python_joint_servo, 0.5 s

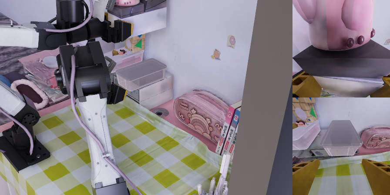R joints 70 126 88 -11 64 46, 317 188 117, 94 -4 -34, -4 -100 0, 94. L joints -13 54 42 9 -12 0, 351 185 329, 100 -2 -5, -2 -100 -1, 76. Camera -315 -708 739, 55 65 -52, 76 -65 0
right.servo_j([1.214, 2.200, 1.537, -0.189, 1.113, 0.798])
right.gripper.move(0.094)
left.servo_j([-0.232, 0.942, 0.731, 0.151, -0.209, -0.007])
left.gripper.move(0.076)

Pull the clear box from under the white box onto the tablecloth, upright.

right.servo_j([1.158, 2.210, 1.531, -0.102, 1.061, 0.690])
left.servo_j([-0.232, 0.942, 0.731, 0.152, -0.209, -0.007])
left.gripper.move(0.055)
